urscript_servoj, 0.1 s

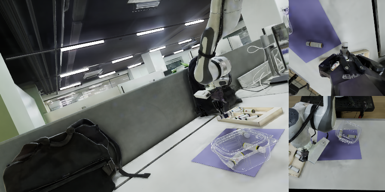R joints -13 40 -3 -104 2 145 100, 624 -188 75, 1 -3 -100, 88 -47 2, 22. Camera 70 576 393, 86 -51 -6, -49 -79 -37
servoj([-0.2331, 0.7067, -0.0513, -1.8168, 0.0401, 2.5375, 1.7434])
rq_move(191)

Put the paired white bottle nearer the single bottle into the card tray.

servoj([-0.2680, 0.7846, -0.0834, -1.6708, 0.1061, 2.4432, 1.8473])
rq_move(255)
